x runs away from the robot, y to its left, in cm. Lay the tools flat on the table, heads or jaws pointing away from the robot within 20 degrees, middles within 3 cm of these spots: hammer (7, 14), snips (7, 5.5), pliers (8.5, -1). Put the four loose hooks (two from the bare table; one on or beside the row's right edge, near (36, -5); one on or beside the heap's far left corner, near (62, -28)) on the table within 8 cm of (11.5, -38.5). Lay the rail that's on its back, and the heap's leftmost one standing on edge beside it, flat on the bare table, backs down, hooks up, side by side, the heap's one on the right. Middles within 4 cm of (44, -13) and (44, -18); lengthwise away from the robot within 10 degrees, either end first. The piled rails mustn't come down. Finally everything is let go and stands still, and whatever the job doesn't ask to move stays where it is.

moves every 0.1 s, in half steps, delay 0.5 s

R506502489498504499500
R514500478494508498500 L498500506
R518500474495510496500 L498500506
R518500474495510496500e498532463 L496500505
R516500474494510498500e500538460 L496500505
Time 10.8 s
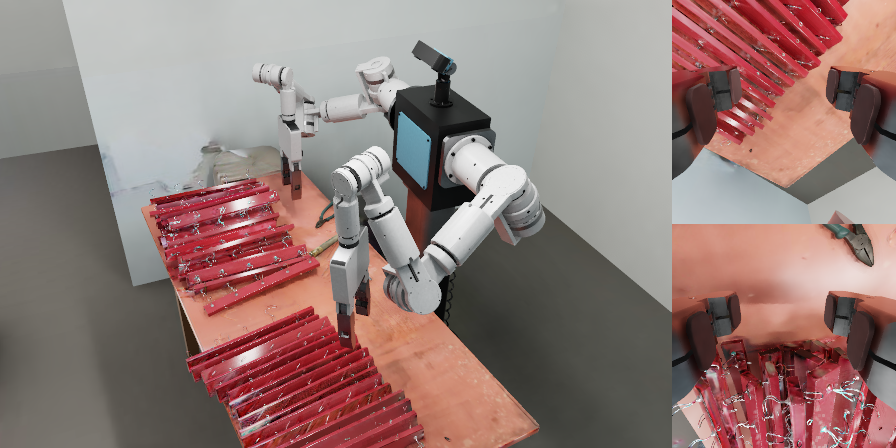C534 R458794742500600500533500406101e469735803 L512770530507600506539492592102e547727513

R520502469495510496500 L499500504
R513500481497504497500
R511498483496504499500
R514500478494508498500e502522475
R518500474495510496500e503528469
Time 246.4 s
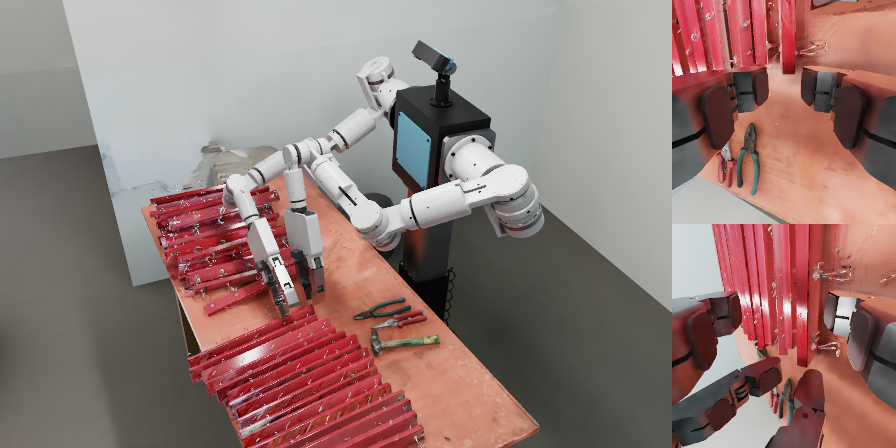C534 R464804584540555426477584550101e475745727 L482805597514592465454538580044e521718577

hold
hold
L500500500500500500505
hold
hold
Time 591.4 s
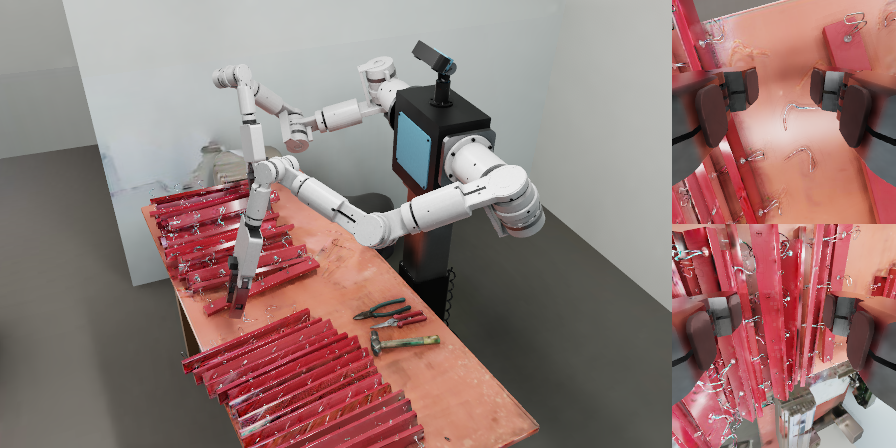C534 R435777685511591459533458415100e460736770 L423805588474595485474508596066e523723572

hold
hold
hold
hold
hold
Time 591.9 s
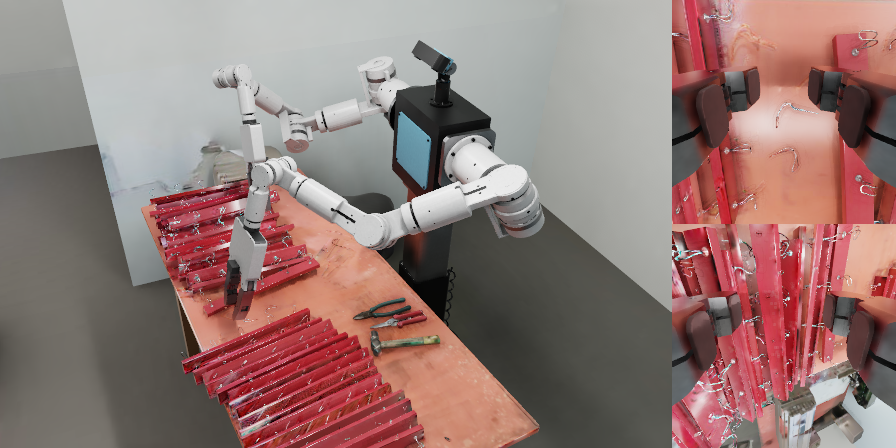C534 R435777685511591459533458415100e460736770 L423805586476596487457501590065e522722569

hold
hold
hold
hold
hold
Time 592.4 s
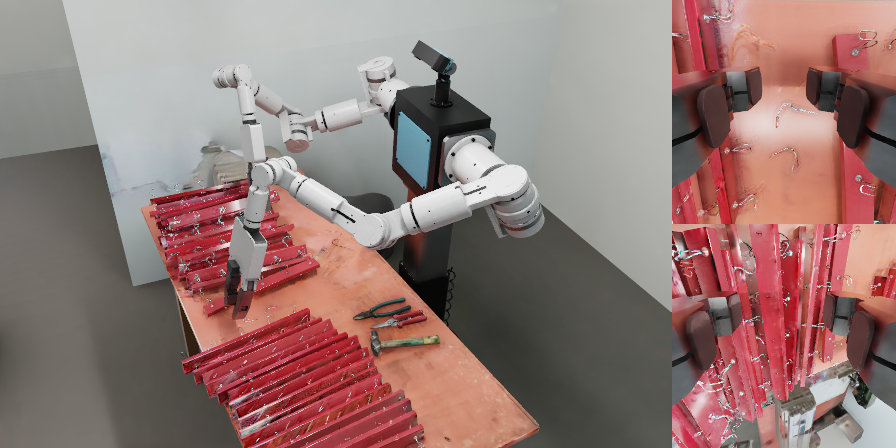C534 R435777685511591459533458415100e460736770 L423805586475596487457501590063e522722569

hold
hold
hold
hold
hold
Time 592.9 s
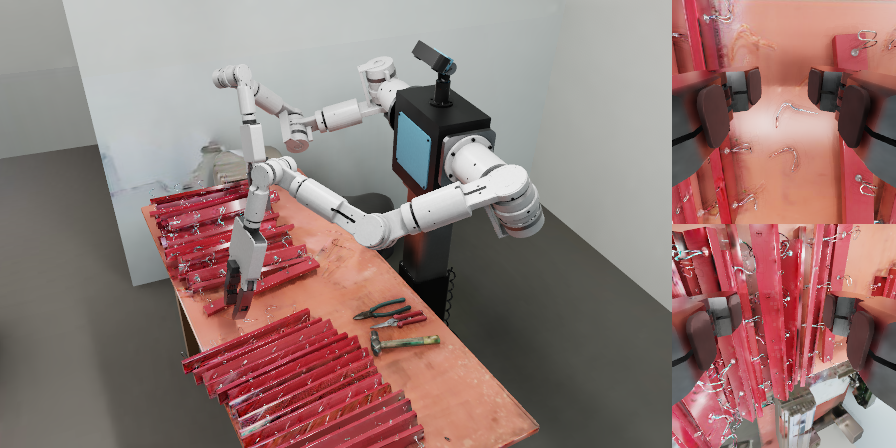C534 R435777685511591459533458415100e460736770 L423805587475596487457501590062e522722569

hold
hold
hold
hold
hold
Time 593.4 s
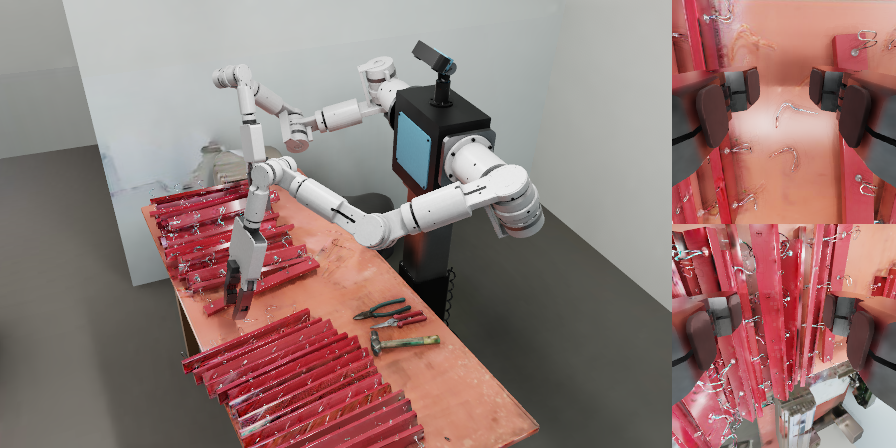C534 R435777685511591459533458415100e460736770 L423805587475596487457501590063e522722569

hold
hold
hold
hold
hold
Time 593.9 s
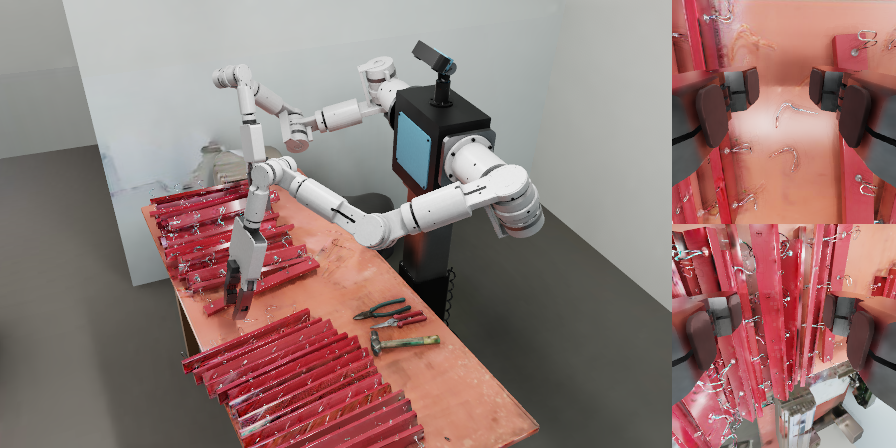C534 R435777685511591459533458415100e460736770 L423805587475596487457501590065e522722569

hold
hold
hold
hold
hold
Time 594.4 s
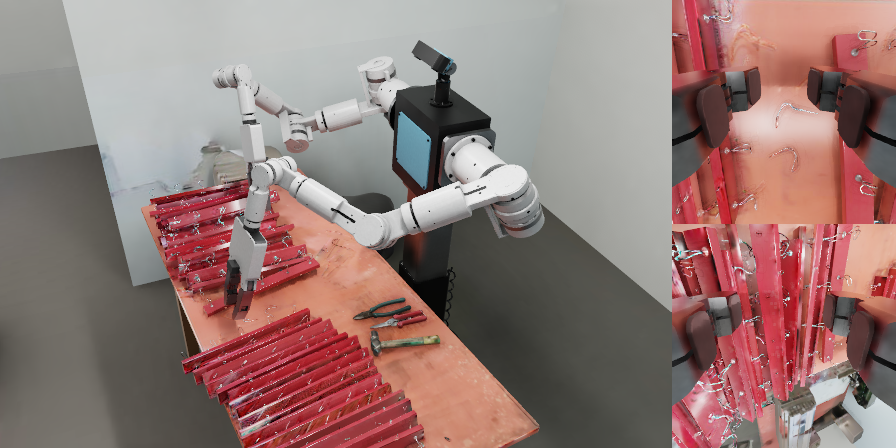C534 R435777685511591459533458415100e460736770 L423805587475596487457501590064e522722569

hold
hold
hold
hold
hold
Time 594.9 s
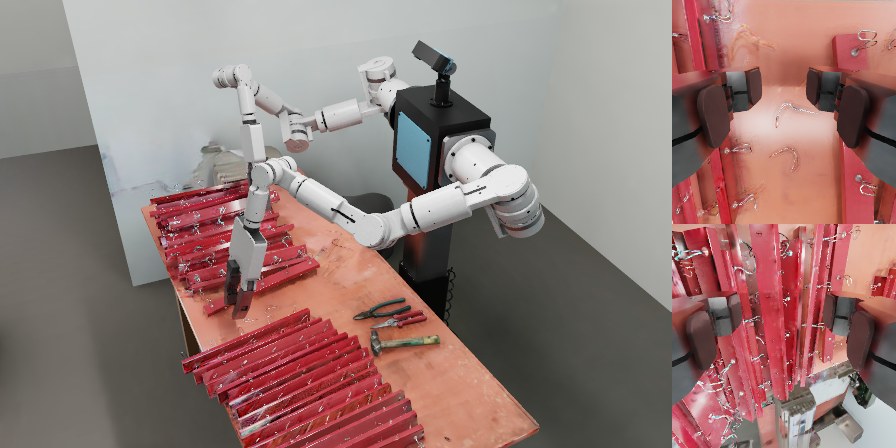C534 R435777685511591459533458415100e460736770 L423805587475596487457501590063e522722569

hold
hold
hold
hold
hold
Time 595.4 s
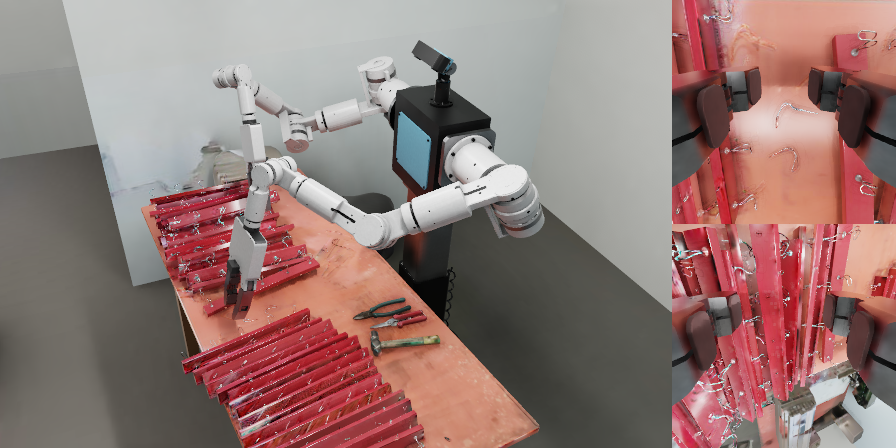C534 R435777685511591459533458415100e460736770 L423805587475596487457501590062e522722569

hold
hold
hold
hold
hold
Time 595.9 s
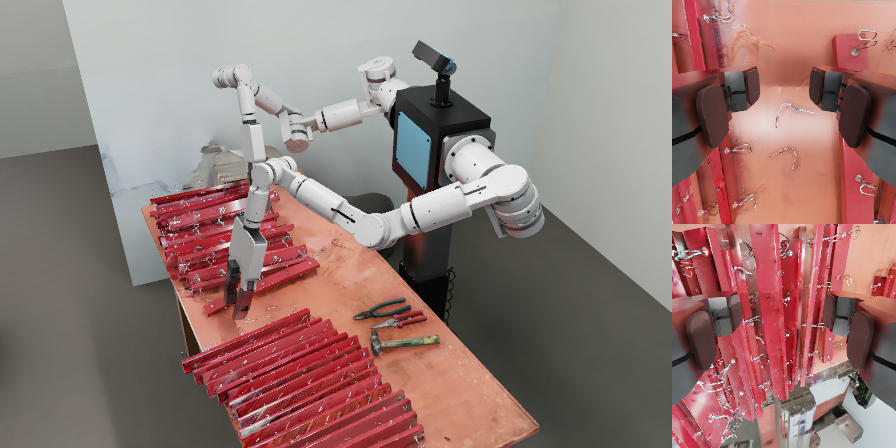C534 R435777685511591459533458415100e460736770 L423805587475596487457501590063e522722569

hold
hold
hold
hold
hold
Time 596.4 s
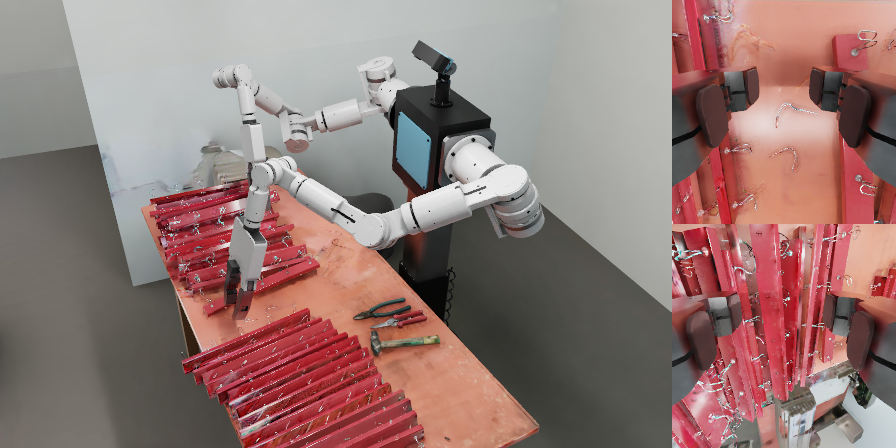C534 R435777685511591459533458415100e460736770 L423805587475596487457501590065e522722569

hold
hold
hold
hold
hold
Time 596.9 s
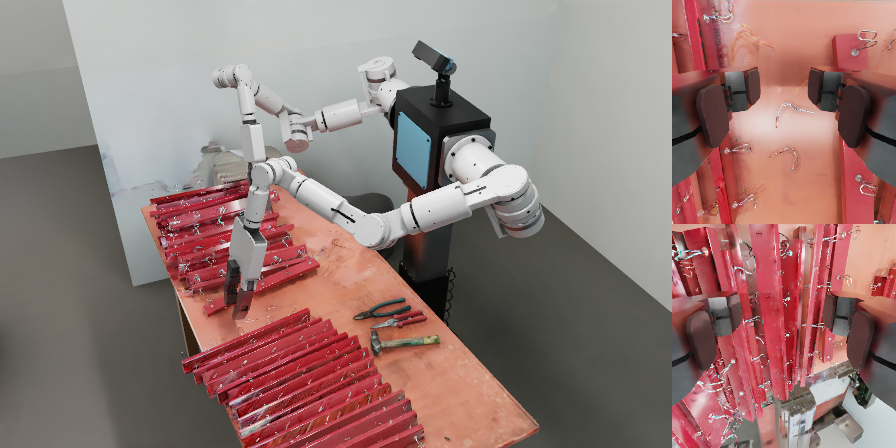C534 R435777685511591459533458415100e460736770 L423805587475596487457501590065e522722569

hold
hold
hold
hold
L501512504500500500479
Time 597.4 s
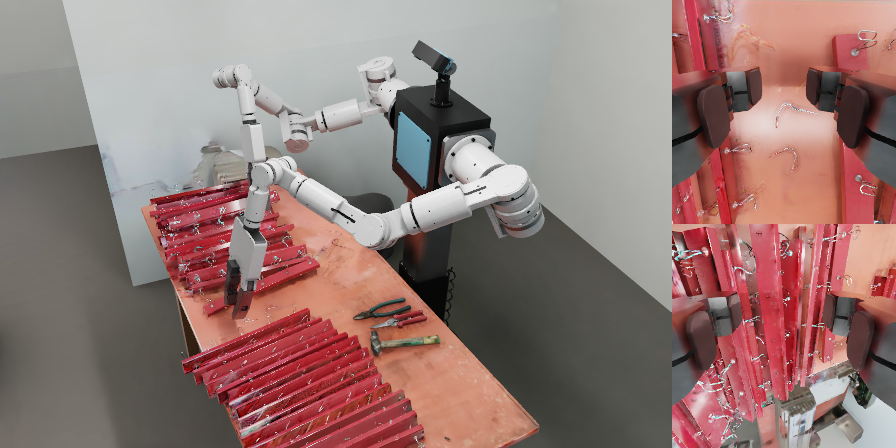C534 R435777685511591459533458415100e460736770 L423805587475596487457501590063e522722569

L499522508500500500482
L500522506500500500521
L502522507500500500482e502504490
L502526507500500500489e502504490
L499522502500500500511
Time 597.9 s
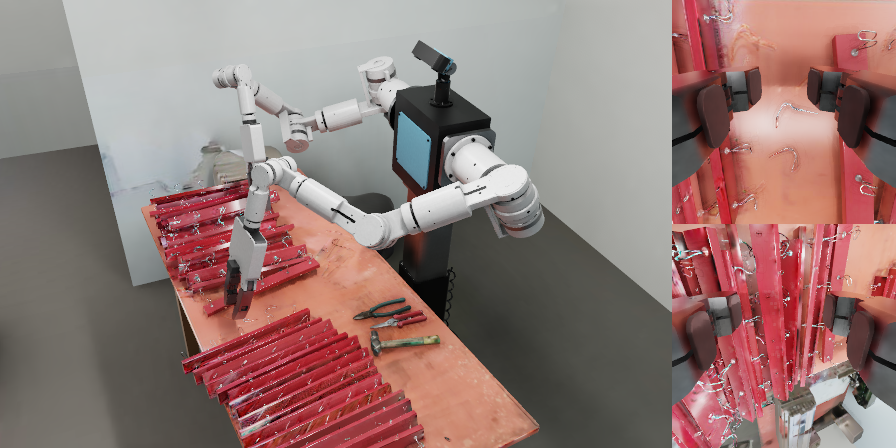C534 R435777685511591459533458415100e460736770 L423805587475596487457501590040e522722569

L499524502
L502526501
L502528501500500500505
L500520500
L502512501
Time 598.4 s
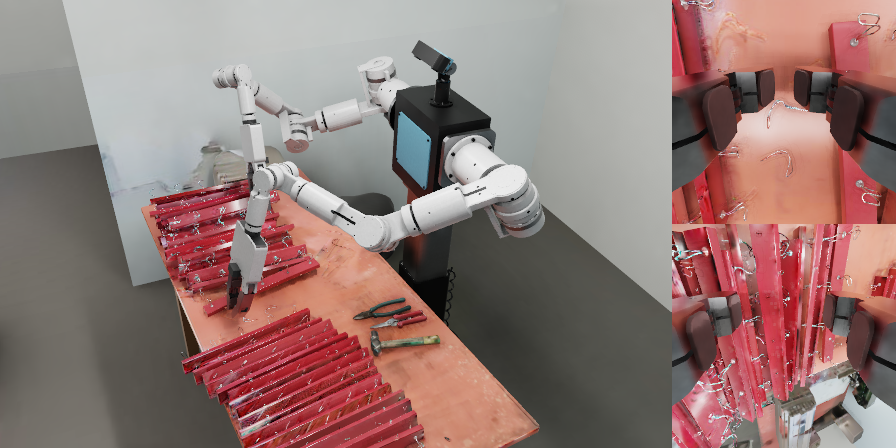C534 R435777685511591459533458415100e460736770 L423810590475596488458500591027e523723569

L511506506500500500505
L521504512
L517504511
L517504511501500498505
L521502514
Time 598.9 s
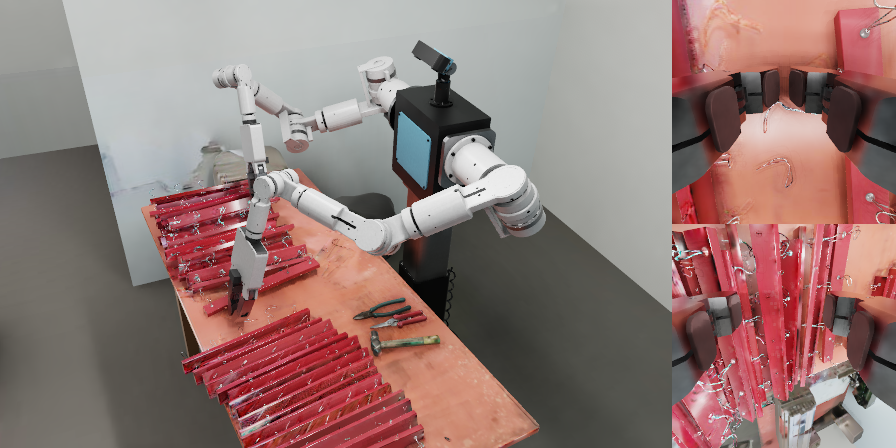C534 R435777685511591459533458415100e460736770 L423816590475596488458500591026e523726569

L519500513
L521502514502500494505
L522502514505500493500e496488501
L522500514505500493500
L522498514502500494500
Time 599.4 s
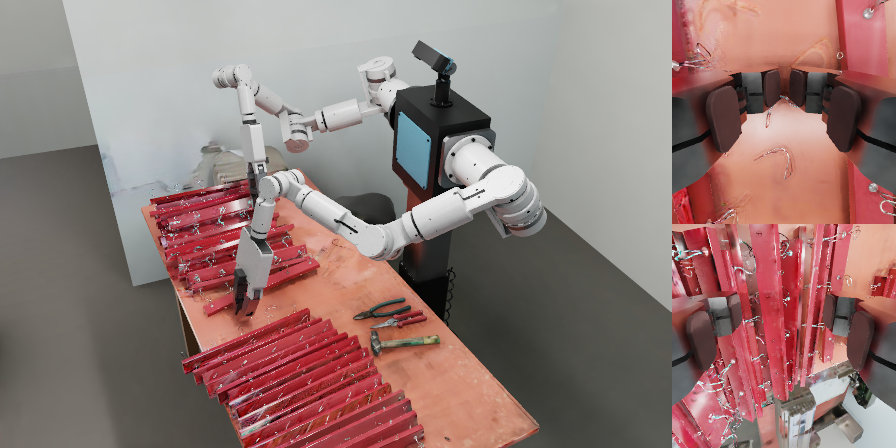C534 R435777685511591459533458415100e460736770 L427817593475596488458500591023e524730568

L522500514502498494500
L522502516505500493500
L524500515504500495500
L524500515501500496500
L522500516501500496500
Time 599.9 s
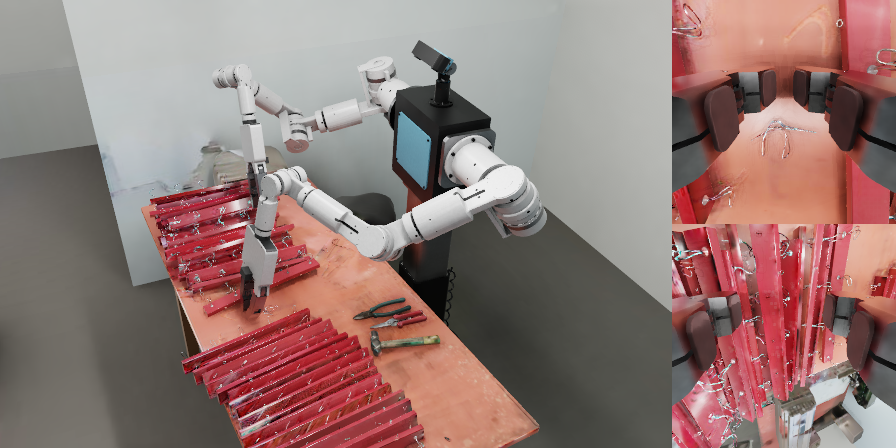C534 R435777685511591459533458415100e460736770 L432818596480597490458500591025e525730568

L519500513
L521500514501498498500
L524502515e501504492
L524502515e502504490
L523500513501500498500
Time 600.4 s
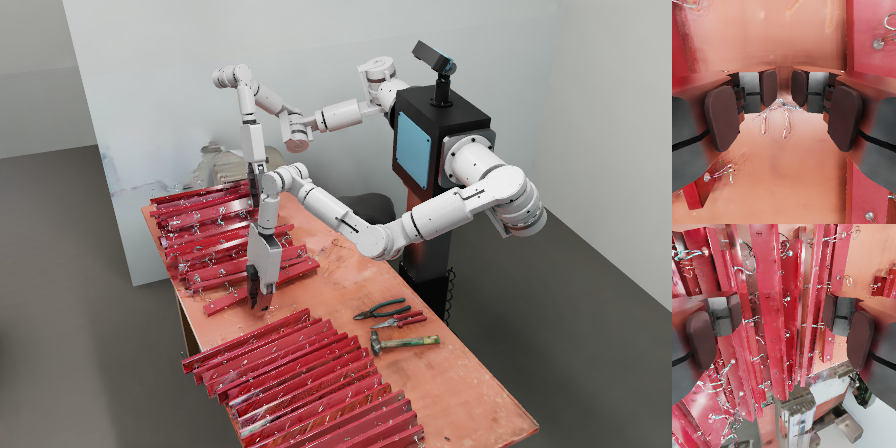C534 R435777685511591459533458415100e460736770 L438817599484598492457500590028e525730568

L519500513
L519500513
L524502515501498498500
L526502516
L524500515
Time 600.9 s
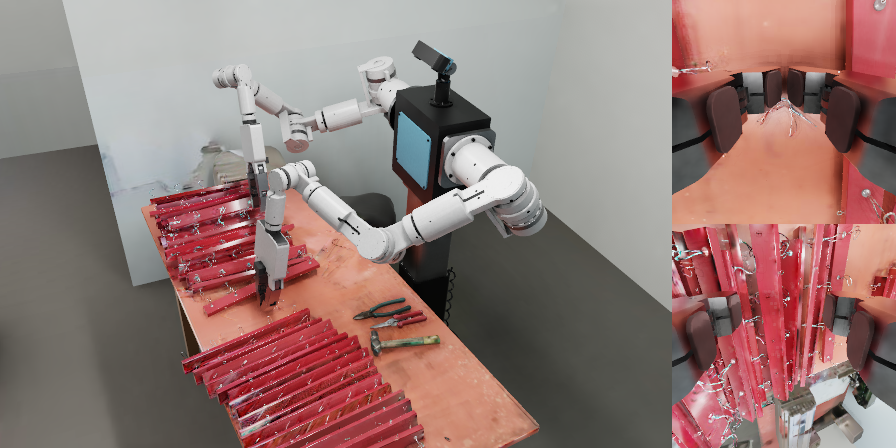C534 R435777685511591459533458415100e460736770 L444817604486599493456500590024e525732568

L521500514
L521502514501498498500
L523502513
L524500515
L524500515
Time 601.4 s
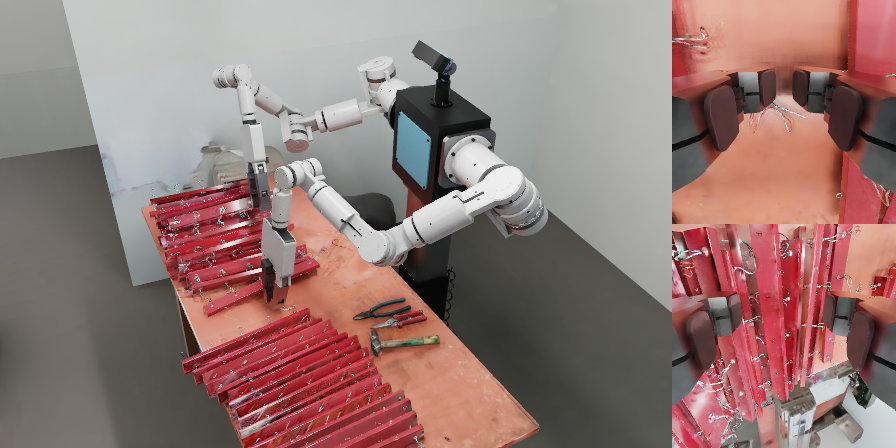C534 R435777685511591459533458415100e460736770 L450817607488599494455500589025e526735568

L521502512503498499500
L521502512
L523500513501496498505
L525502513501494496500
L527502514501494496500
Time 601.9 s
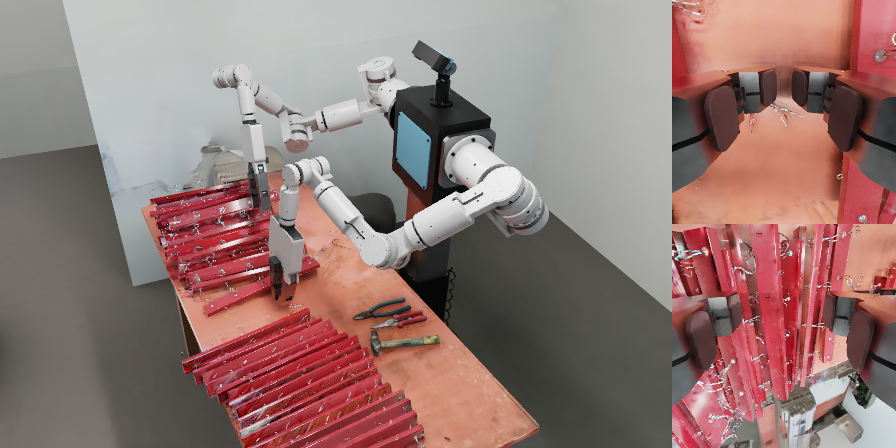C534 R435777685511591459533458415100e460736770 L456818611489599494454500589028e528738569

L521500512501496498505
L521500512503496499500
L525500513503494497500
L527502514501496496506
L525502513501496496500
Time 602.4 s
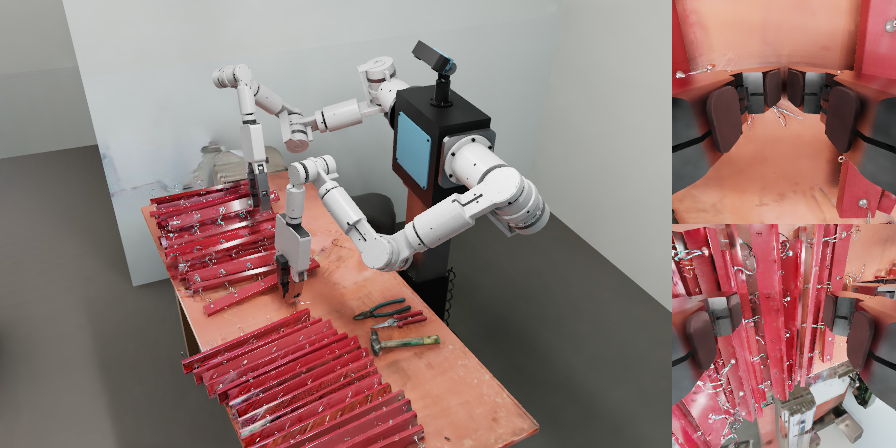C534 R435777685511591459533458415100e460736770 L462818613491599494451500587025e529741570

L521502512e502502494
L521500512503496499506e502504494
L524500511501494498500
L525500513501494496500
L525500513503496497506
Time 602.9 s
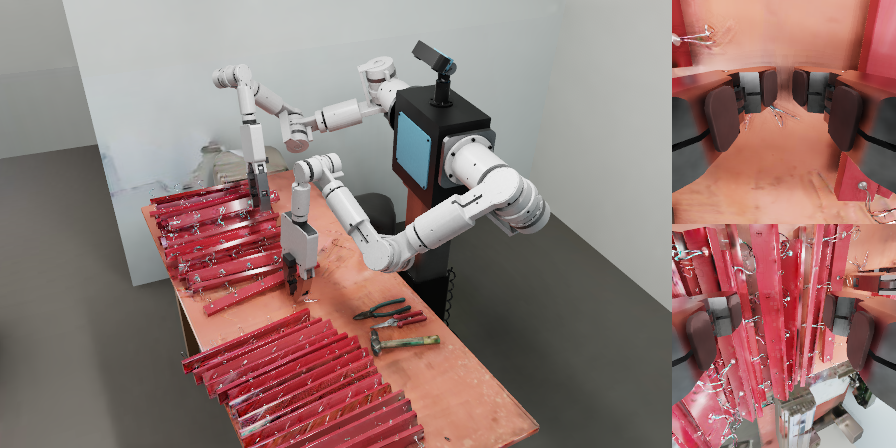C534 R435777685511591459533458415100e460736770 L468818616493600495447500585024e530743571

L521500512503496499500
L523502513501494498500
L525502513501494496507
L524502515503494497500e501504496
L524500515503494497500e502504494
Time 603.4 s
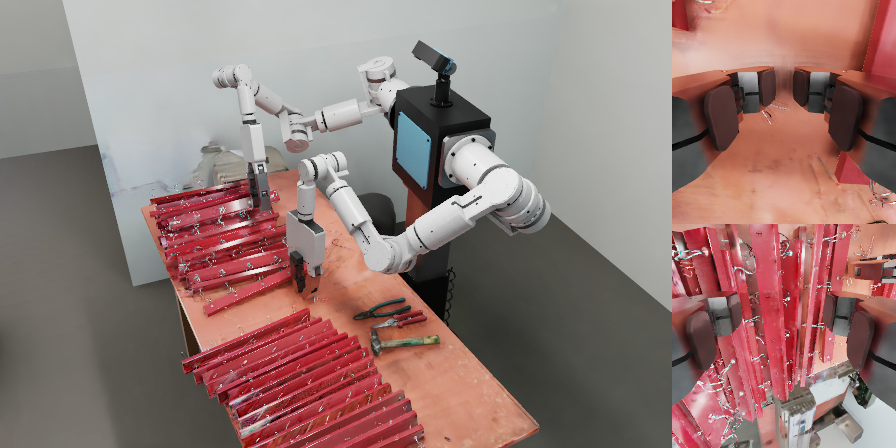C534 R435777685511591459533458415100e460736770 L474818620496600497444500583028e531745572

L518500509501496498506
L517500511503492499500
L523500513505486498500
L527500514506484496506
L516502510503490497500e500500494
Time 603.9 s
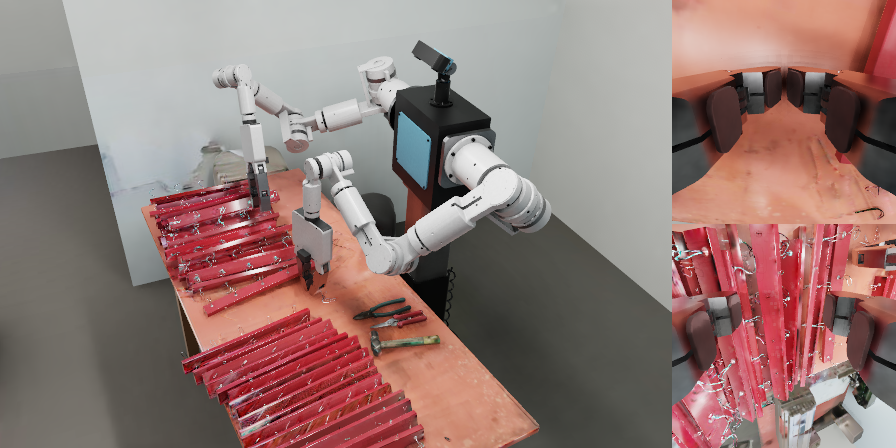C534 R435777685511591459533458415100e460736770 L480818623498600499439500579025e532747573

L516500510503492497500e499498491
L520498509503486497500
L524500515503484497500
L517500511503492497500
L517500512503492497500e501500492
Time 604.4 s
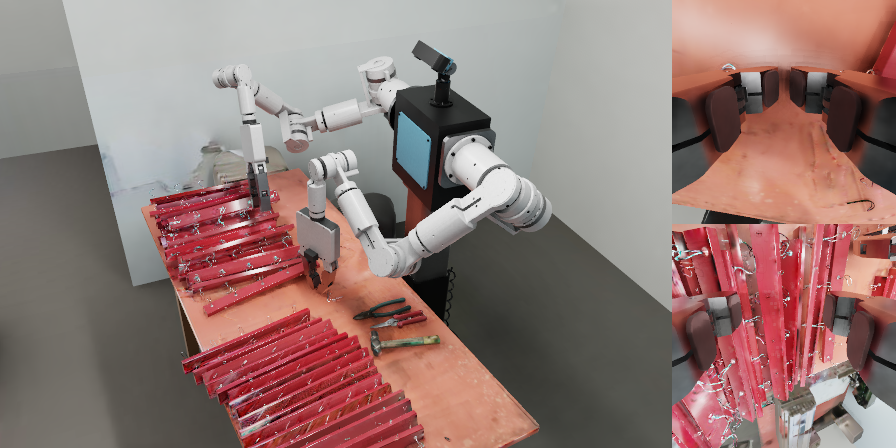C534 R435777685511591459533458415100e460736770 L486818626501600502431499573024e534750573

L520500516503486497500e502502490
L523500513504484495506
L514500509503490497500
L512500513503490497500
L517500519505486498500
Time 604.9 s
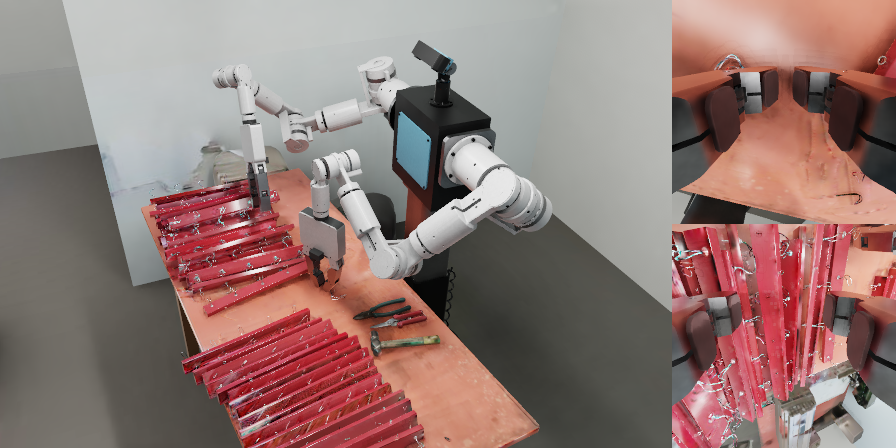C534 R435777685511591459533458415100e460736770 L491818629503600505424499565024e535751573

L519500519505484498500e505506493
L518500521506484496500e502502490
L513500522506486496500
L512500526508486496500
L509500516504492499500
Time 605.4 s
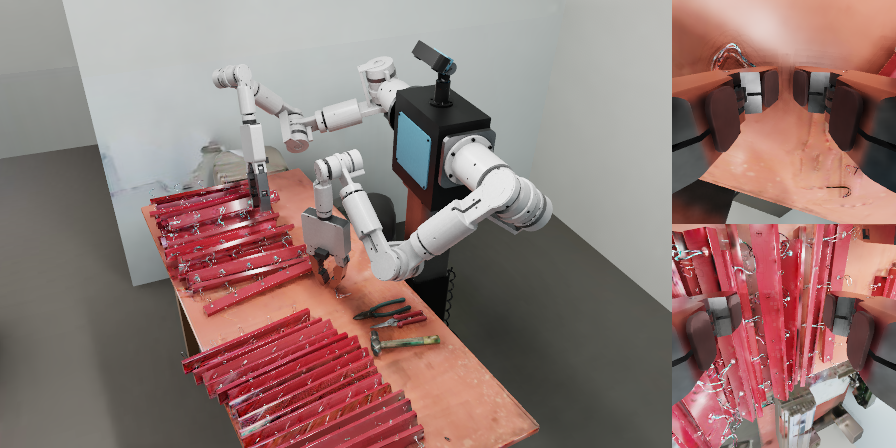C534 R435777685511591459533458415100e460736770 L495818633505600508417499555026e536753573

L507500515503492499500
L506500524505486498500e499500491
L509500529508486496500e500502487
L505500515505492498500
L502500518504490499500
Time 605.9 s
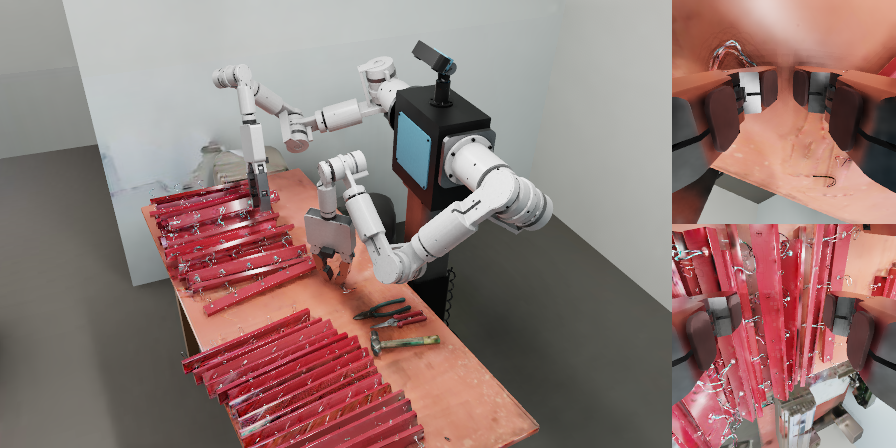C534 R435777685511591459533458415100e460736770 L499818637506599514410499544027e537755573

L501500526505488498500
L504500531507488498500e503504499
L502500524505490498500e501502492
L501500520505490498500
L501500526505486498500
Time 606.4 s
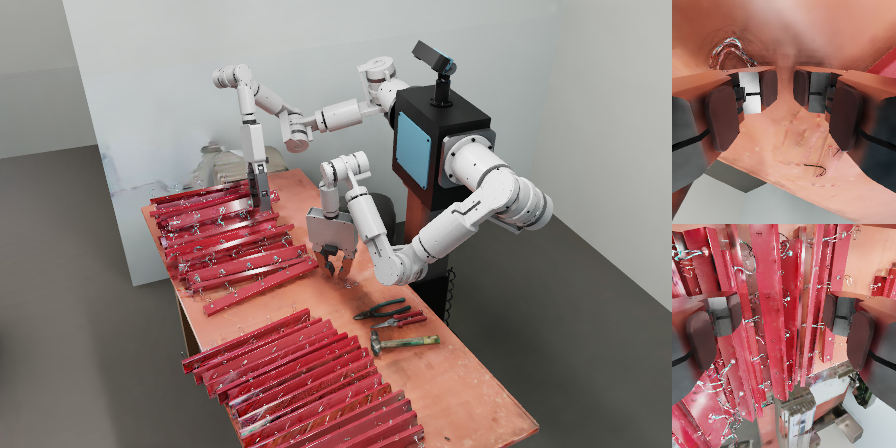C534 R435777685511591459533458415100e460736770 L500817643506598519406499534027e538756572

L502500529507486498500
L502500524507490498500
L503500522505492498500
L499500525504494499500
L499500527506494500500
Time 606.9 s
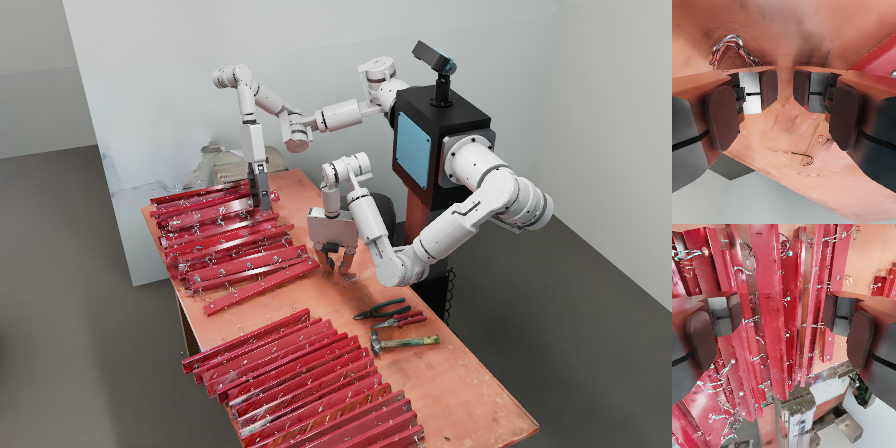C534 R435777685511591459533458415100e460736770 L501817650506597525403499524026e539758572

L501502526505494498500
L501502522505496498500
L499500521504498499500
L500500519504498499500
L500500517504498499500
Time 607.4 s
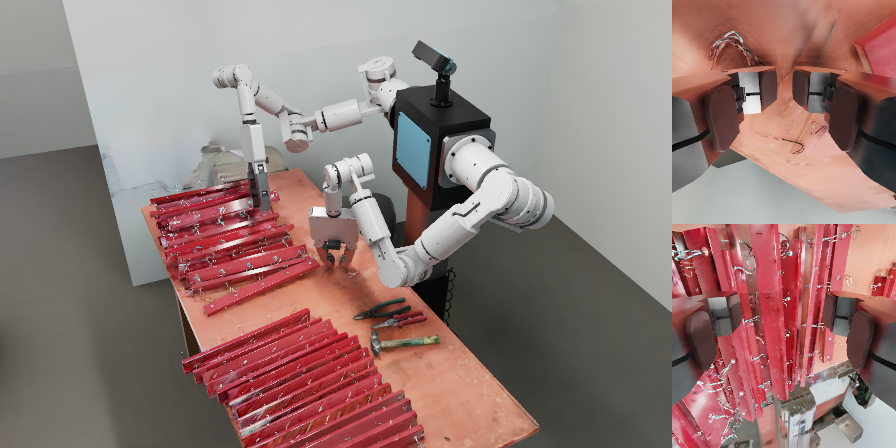C534 R435777685511591459533458415100e460736770 L501817657504595531401499515027e541760575

L501500515
L500500513503498499500
L498500510e509508510
L499500508502498501500e509508510
L500500511504498501500
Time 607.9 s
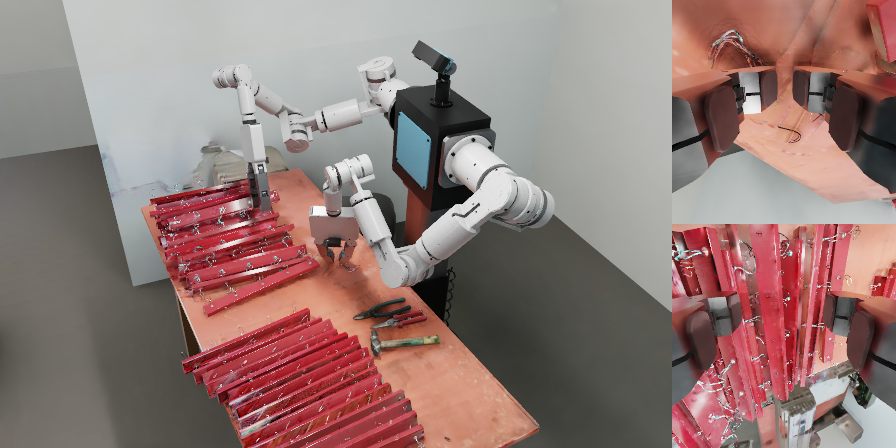C534 R435777685511591459533458415100e460736770 L500817663504593536401499513027e543762577

L500500511
L502502507
L500502506503498499500
L500502506
L500500506
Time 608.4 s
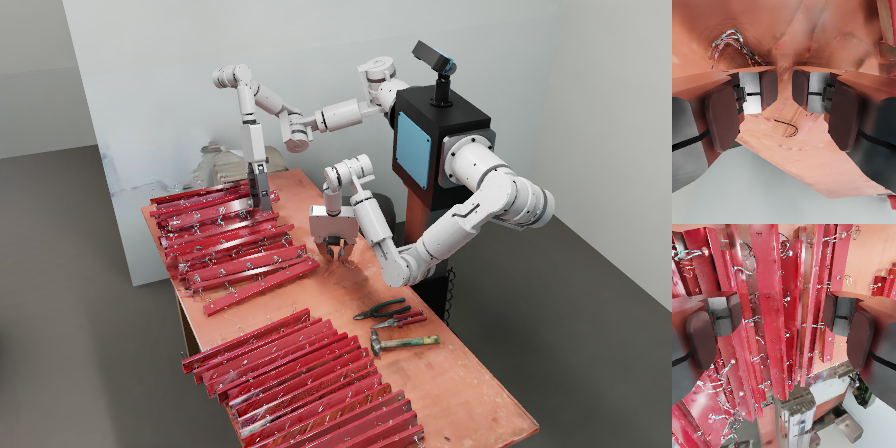C534 R435777685511591459533458415100e460736770 L500817666503592538401499510026e544763578

L500500506
L501500504
L501500504503498499500
L501500504
L501502504
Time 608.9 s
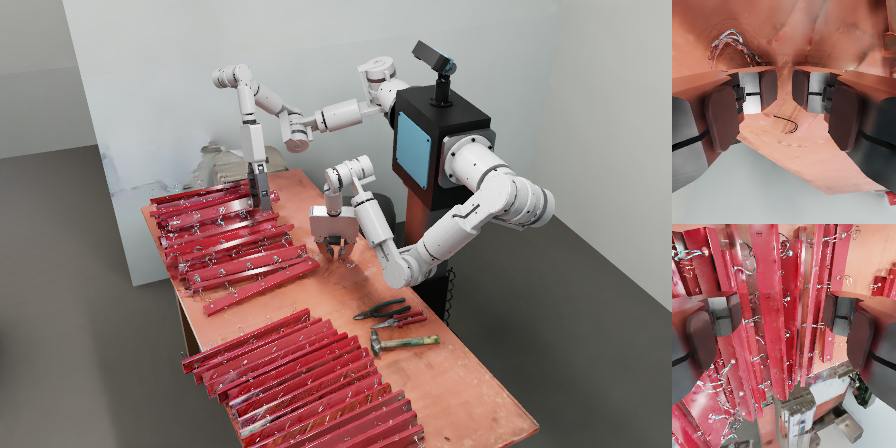C534 R435777685511591459533458415100e460736770 L500816668503592540400499510026e545764579

L501500504
L501500504
L501502504
L501502504
L501500504502498501500
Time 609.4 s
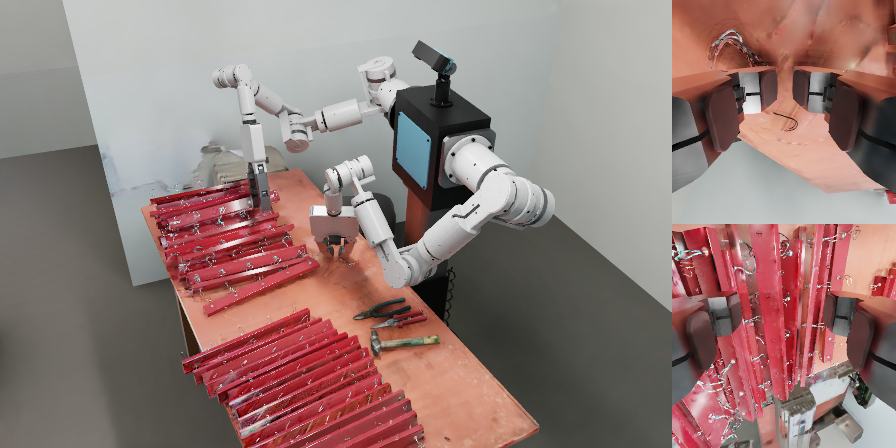C534 R435777685511591459533458415101e460736770 L500816669503591541400499509026e545764579

L501500504
hold
hold
hold
hold
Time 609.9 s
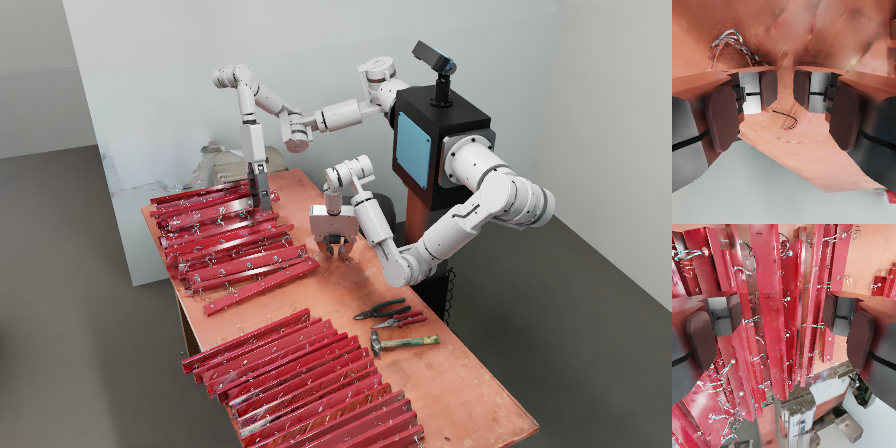C534 R435777685511591459533458415101e460736770 L500816671503591541400499509027e545764580

hold
hold
hold
hold
hold
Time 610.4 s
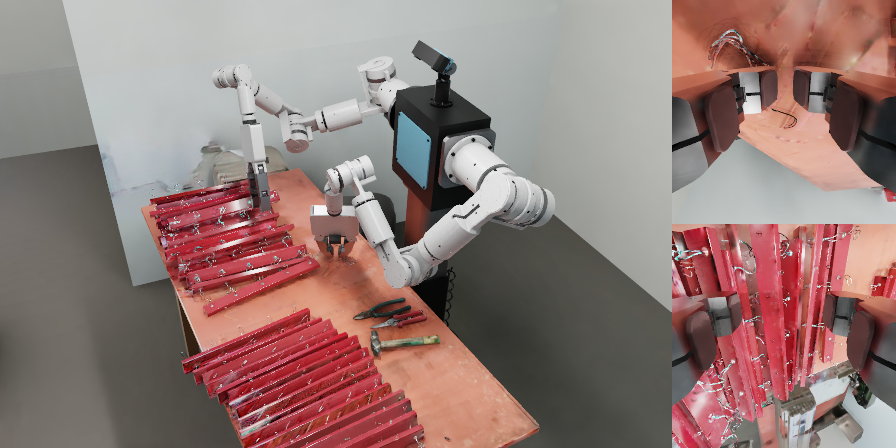C534 R435777685511591459533458415101e460736770 L500816671502591542400499508027e546764580

hold
hold
hold
hold
hold
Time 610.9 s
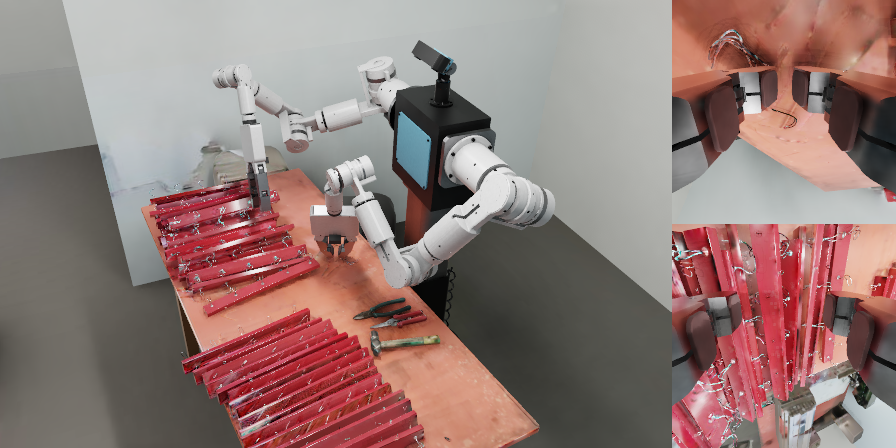C534 R435777685511591459533458415101e460736770 L500816671502591542400499508026e546764580

hold
hold
hold
hold
hold
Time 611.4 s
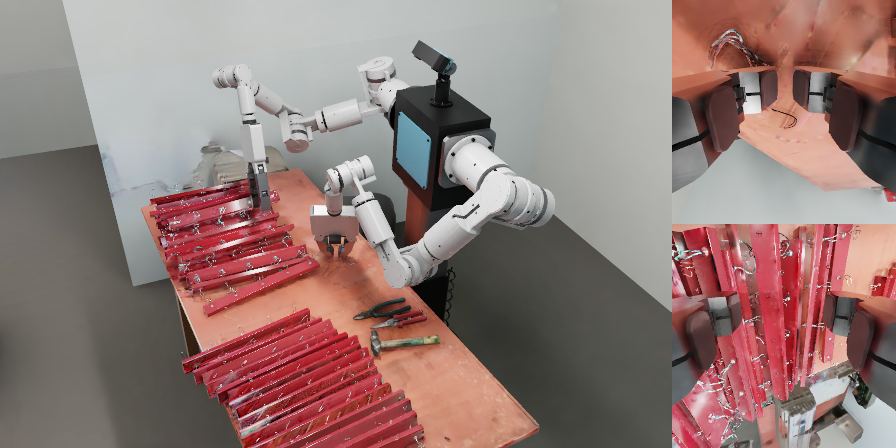C534 R435777685511591459533458415101e460736770 L500816671502591542400499508027e546764580

hold
hold
hold
hold
hold
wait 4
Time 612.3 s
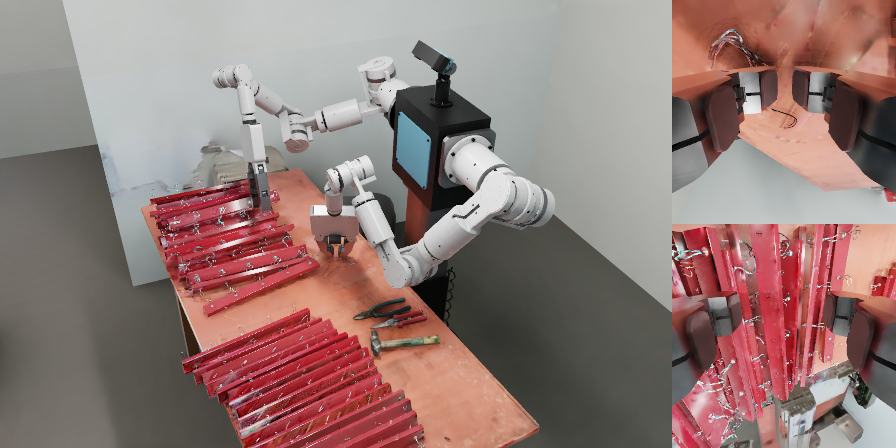C534 R435777685511591459533458415101e460736770 L500816671502591542400499508026e546764580

hold
hold
hold
hold
hold
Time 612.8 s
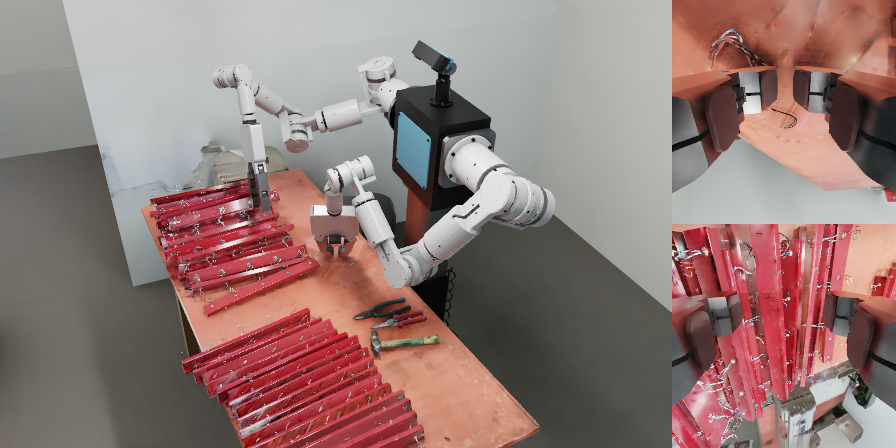C534 R435777685511591459533458415101e460736770 L500816671502591542400499508026e546764580

hold
hold
hold
hold
hold
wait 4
